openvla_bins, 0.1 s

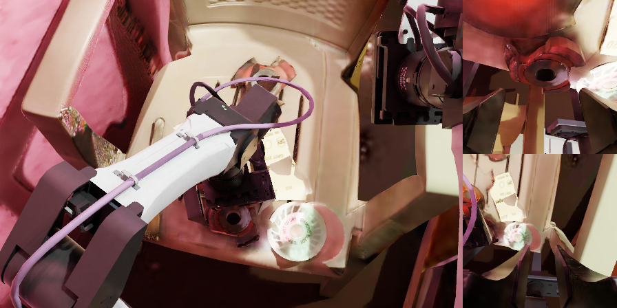R 199 -60 570, -2 -17 99, 100 -2 1, 30. L -2 97 764, 0 38 92, 98 -20 8, 87. Camera 801, 0 -37 -93

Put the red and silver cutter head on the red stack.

128 128 128 128 128 128 87 127 130 130 128 127 128 254
